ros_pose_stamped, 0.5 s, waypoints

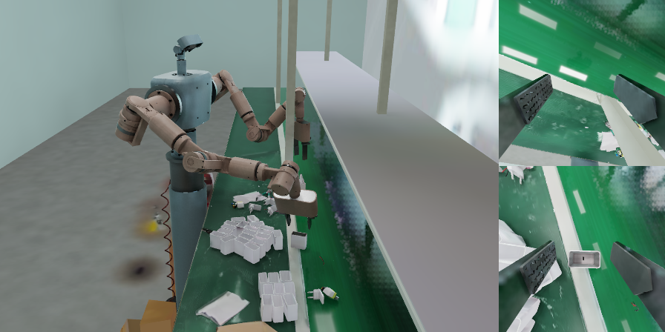R 607 -267 99, 0 51 -86, 100 0 0, 70. L 440 422 130, 6 0 -100, 66 -75 4, 82. Camera 942 -1739 873, -32 88 -34, 94 34 0
right_pose: {position: {x: 0.6065, y: -0.2672, z: 0.0991}, orientation: {x: -0.681, y: -0.682, z: -0.188, w: 0.189}}
right_gripper: {position: 0.0703}
left_pose: {position: {x: 0.4401, y: 0.4224, z: 0.1302}, orientation: {x: 0.934, y: 0.356, z: 0.030, w: 0.010}}
left_gripper: {position: 0.0817}

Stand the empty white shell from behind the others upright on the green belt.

right_pose: {position: {x: 0.6086, y: -0.2709, z: 0.0758}, orientation: {x: -0.685, y: -0.679, z: -0.188, w: 0.188}}
right_gripper: {position: 0.0684}
